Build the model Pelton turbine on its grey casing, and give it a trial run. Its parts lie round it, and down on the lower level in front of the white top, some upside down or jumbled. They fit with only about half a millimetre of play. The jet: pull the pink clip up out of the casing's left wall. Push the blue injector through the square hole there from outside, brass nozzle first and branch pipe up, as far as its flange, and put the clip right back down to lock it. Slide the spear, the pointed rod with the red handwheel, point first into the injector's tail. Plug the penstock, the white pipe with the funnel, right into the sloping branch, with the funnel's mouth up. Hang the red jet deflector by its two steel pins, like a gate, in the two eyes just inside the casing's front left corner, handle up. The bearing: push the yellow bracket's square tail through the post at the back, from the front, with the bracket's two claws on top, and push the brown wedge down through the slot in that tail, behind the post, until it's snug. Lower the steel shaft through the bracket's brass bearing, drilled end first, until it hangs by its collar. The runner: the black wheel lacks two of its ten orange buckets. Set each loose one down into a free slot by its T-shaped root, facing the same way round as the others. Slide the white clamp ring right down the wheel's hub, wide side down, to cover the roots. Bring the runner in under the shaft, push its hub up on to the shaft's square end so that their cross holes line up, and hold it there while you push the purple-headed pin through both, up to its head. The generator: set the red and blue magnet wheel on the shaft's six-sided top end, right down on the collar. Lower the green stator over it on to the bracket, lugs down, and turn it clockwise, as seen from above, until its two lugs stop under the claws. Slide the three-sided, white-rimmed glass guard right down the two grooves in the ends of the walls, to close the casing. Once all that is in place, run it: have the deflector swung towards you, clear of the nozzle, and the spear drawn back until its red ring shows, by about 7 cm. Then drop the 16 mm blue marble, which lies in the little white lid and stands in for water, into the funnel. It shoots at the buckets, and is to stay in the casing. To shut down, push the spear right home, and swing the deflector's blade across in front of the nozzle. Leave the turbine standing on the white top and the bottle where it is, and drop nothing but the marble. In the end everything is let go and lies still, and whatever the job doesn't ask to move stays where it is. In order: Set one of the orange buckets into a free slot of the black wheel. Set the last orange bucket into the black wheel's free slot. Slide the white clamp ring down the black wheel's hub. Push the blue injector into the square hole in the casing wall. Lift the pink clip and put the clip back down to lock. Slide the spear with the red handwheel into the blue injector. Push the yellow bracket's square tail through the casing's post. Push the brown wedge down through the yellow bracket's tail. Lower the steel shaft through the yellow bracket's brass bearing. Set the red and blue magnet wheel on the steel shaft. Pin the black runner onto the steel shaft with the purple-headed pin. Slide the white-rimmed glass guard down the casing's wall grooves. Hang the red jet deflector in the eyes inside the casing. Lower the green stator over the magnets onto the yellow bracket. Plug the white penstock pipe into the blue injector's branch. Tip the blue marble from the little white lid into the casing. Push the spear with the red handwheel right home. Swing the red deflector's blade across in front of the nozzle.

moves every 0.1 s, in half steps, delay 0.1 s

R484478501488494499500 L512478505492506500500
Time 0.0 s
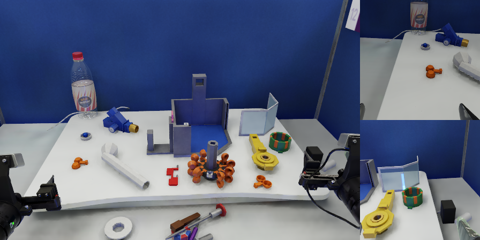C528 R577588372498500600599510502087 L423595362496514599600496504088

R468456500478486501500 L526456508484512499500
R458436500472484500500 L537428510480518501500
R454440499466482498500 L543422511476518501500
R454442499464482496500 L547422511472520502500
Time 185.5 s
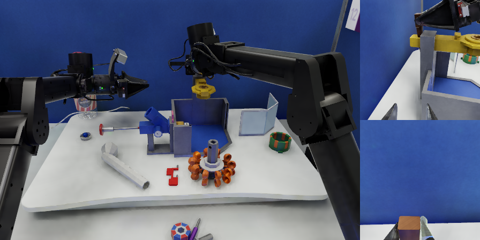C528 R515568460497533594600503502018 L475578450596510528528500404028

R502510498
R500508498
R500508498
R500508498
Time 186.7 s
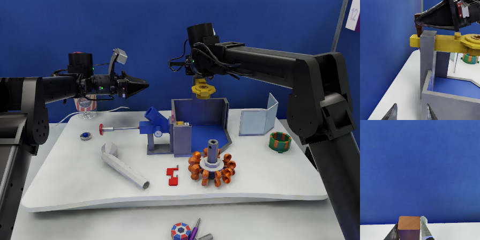C528 R515568460497533594600503502018 L475578450596510528528500404028

R500506500
R500512500498502498490
R498516498
R500514498
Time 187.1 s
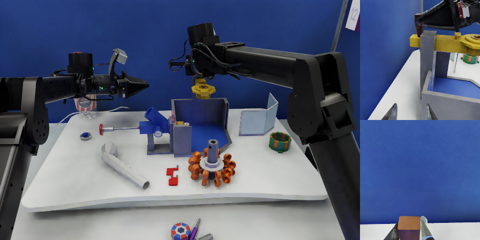C528 R515568460497533594600503502018 L475578450596510528528500404028

R500520498494500496490
R500526498492500496490
R498528498492500496490
R498526498492500496490
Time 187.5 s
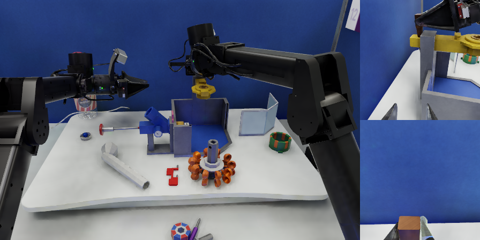C528 R515568460497533594600503502018 L475578450596510528528500404028

R498526498494500496490
R498520498
R498514498496500498490
R498508500498500500490
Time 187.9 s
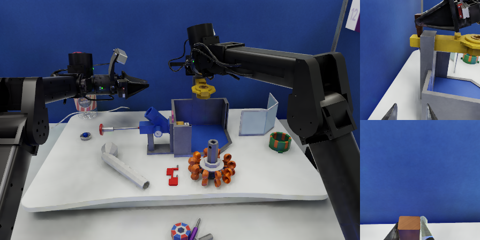C528 R515568460497533594600503502018 L475578450596510528528500404028

R500502500500502500490
R500502500
hold
R500504500
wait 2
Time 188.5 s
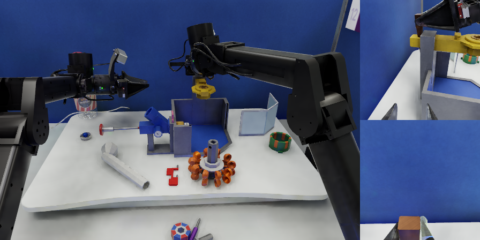C528 R515568460497534594600503503018 L475578450596510528528500404028

hold
hold
hold
hold
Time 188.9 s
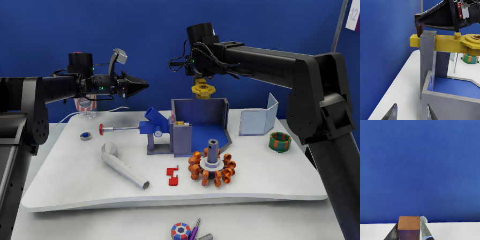C528 R515568460497534594600503502018 L475578450596510528528500404028

R502498500500500500516
R500494500500500500516
R500484474502500502513
R497448452510498509500
R502448432505500514500
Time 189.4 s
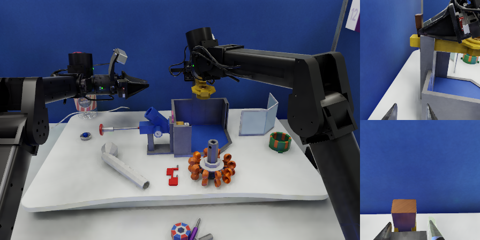C528 R516573457499539592600499501033 L475578450596510528528500404028

R506448428501500522500
R512446437501502524500
R514448439500504530500
R514454437498506534500
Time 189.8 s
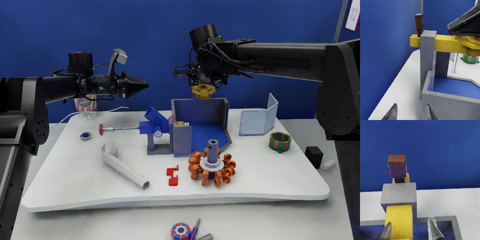C528 R520572441499547588600507497033 L475578450596510528528500404028

R509458442498504532500
R509460442496506532500
R512464439494508534500
R507464446496506530500
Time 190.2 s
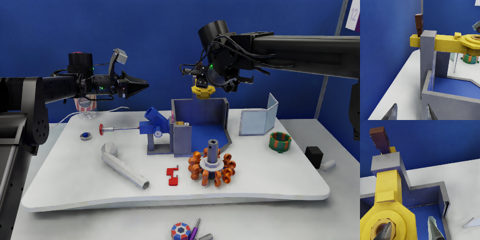C528 R524572430498555584598517491033 L475578450596510528528500404028

R503470446494508532500
R502478440490508533500
R499476454494506530500
R495480454494508530500
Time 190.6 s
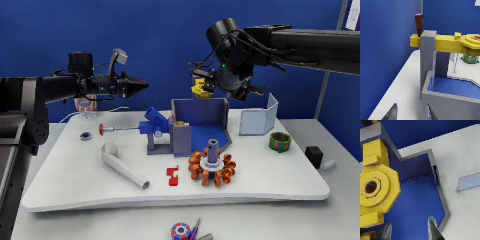C528 R528574418496564577594528481033 L475578450596510528528500404028

R491488445490510531500
R488484459492508528500
R486488461492510528500
R485498451488512529500
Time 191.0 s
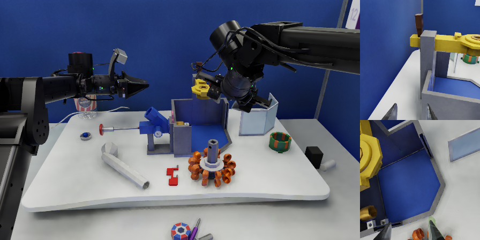C528 R529577407494573569589534471033 L475578450596510528528500404028

R484490463492508526500
R482492463490510525500
R479502455486512527500
R480496465491510523500
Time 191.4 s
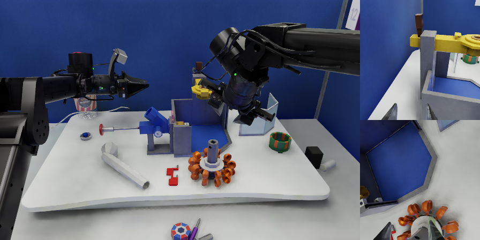C528 R528582397493580559583538459033 L475578450596510528528500404028

R478500465489512523500
R474506458484514525500
R476502467489510521500
R476504467489512521500
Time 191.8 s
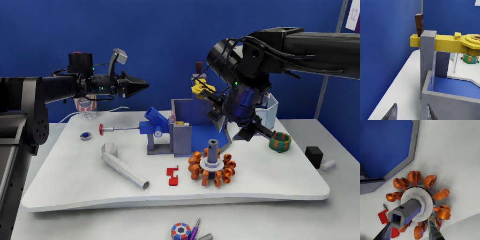C528 R527588386491589546576536445033 L475578450596510528528500404028

R470510460485516521500
R472506468489514519500
R472510468487516517500
R468520462483518517500
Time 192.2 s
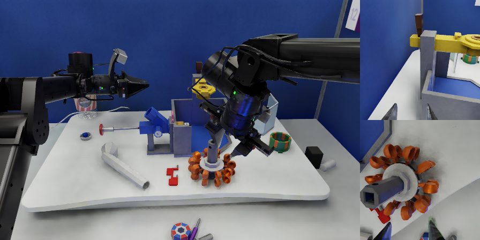C528 R525593379491593536569532435033 L475578450596510528528500404028

R470514468487514515500
R470514468487516515500
R468520462483518515500
R470516468485514513500
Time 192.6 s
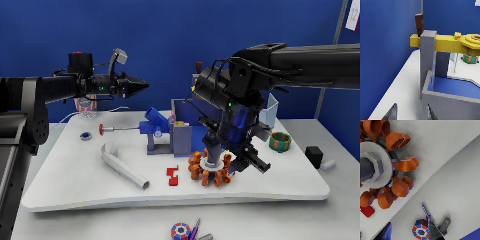C528 R523599370492597524561524425033 L475578450596510528528500404028

R470516466485518511500
R466522460481522509500
R468518468485516509500
R470516468488516507500
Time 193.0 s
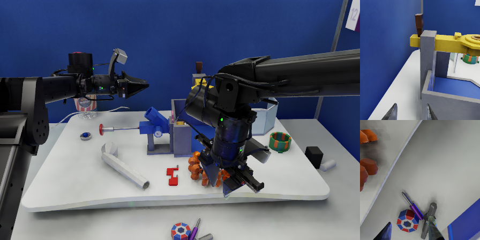C528 R521606360496600509552510415033 L475578450596510528528500404028

R470518468488518507500
R470518468486518507500
R471514478492514508500
R473512484496510508500
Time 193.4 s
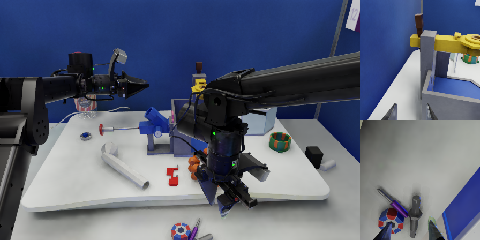C528 R519611354499600500544500410033 L475578450596510528528500404028

R473510490496508508500
R472506494497508510500
R474500500501506512500
R474500504503504512500
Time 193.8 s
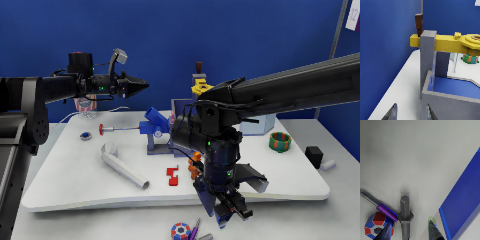C528 R518615350502600495539495408033 L475578450596510528528500404028

R475502509503502512500
R475504509505500512500
R475506509505500512500
R475506509505500512500
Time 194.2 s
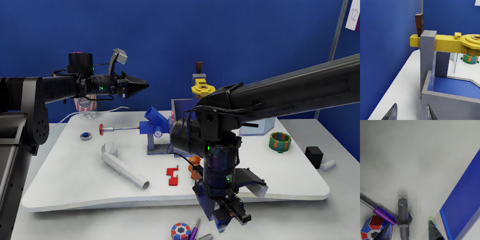C528 R518617350502600495539494408033 L475578450596510528528500404028

R475500511505500512500
R475492511505500512500
R475490511505500512500
R475490509505500512500
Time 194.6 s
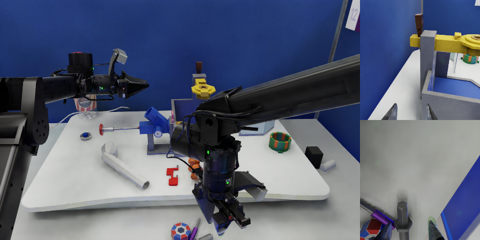C528 R518619350501600495539495408033 L475578450596510528528500404028

R475490511505500512500
R477490511505502512500
R482490507503502510500
R488492505502500506500
R494496504
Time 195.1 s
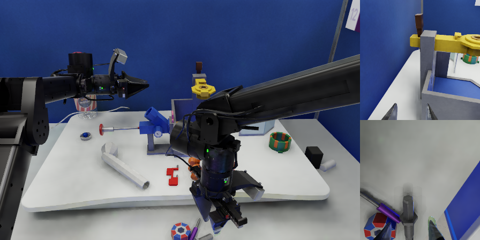C528 R515618351497600496538497408033 L475578450596510528528500404028

hold
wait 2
R498516500
R496530500
R498528500
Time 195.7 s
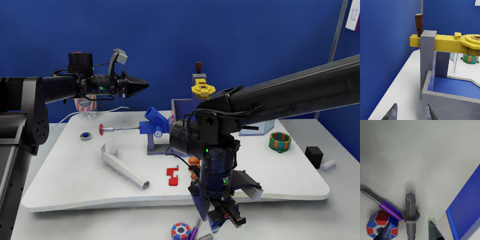C528 R515619351497600496538498408033 L475578450596510528528500404028

R498524500
R498526498
R500524498
R500520498
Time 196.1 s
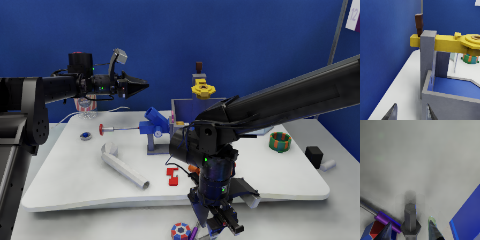C528 R515623351497600496538498408033 L475578450596510528528500404028

R500518498
R500520498
R500520498
R500520498
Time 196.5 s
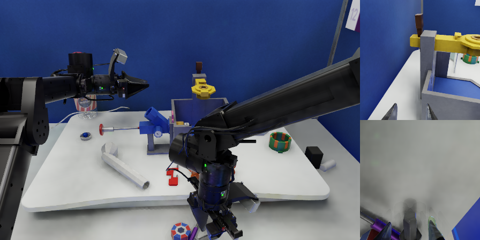C528 R515626351496600496538498408033 L475578450596510528528500404028

R500516498
R500510498
R500504498
R502504496
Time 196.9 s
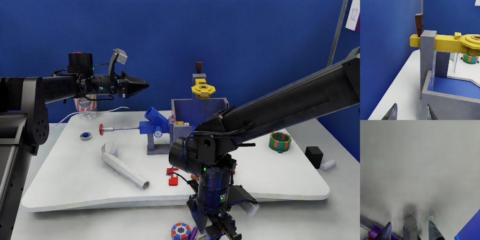C528 R514628351496600497538498408033 L475578450596510528528500404028

R502504496
R502504498
hold
hold
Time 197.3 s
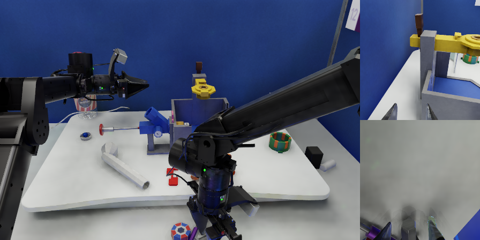C528 R515629350497600496539498408033 L475578450596510528528500404028

R500500500500500500467
R500500500500500500467
R500500500500500500481
R500500498500500500489
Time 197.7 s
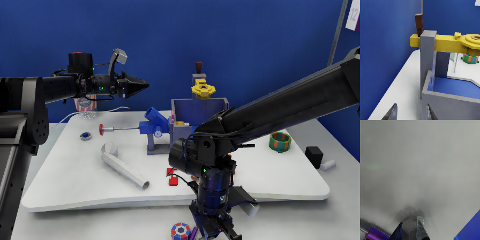C528 R515629350497600496539498408012 L475578450596510528528500404028

R500500498500500500488
R502500500500500500488
R502472500 L513496483498500504500
R502442500 L526492463495500510500
R499424516501494510490 L537484452497502516500
R500424528503490518490 L539480448499504516500
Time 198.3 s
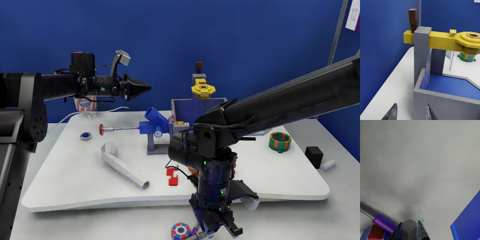C528 R514621352495600497540499408012 L479577445595516527527498404028

R502440530503488518490 L529490458497504514500
R500446538507484522490 L526496460497504516500
R497446546510478529490 L529494456497504518500
R495442556516474533490 L529490454497506518500
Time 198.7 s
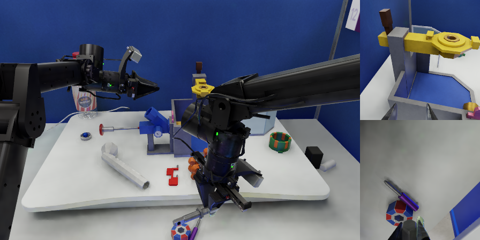C528 R515612357484599498545505411012 L484576438594524524525499403028

R491442556520472533490 L529490458497508516500
R491444556524472531490 L520494465497508514500
R491444554526472530490 L516494469497506512500
R491442554528472528490 L509494481500504506500
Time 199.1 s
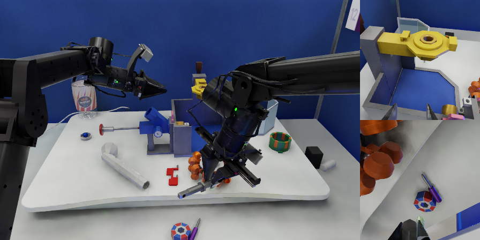C528 R516603367466594505555524420012 L490575431592533519520498402028

R491442554530472528490 L503494490
R491444552535472526490 L498494496
R489444551535472524490 L498492498
R489442551537472520490 L498494498
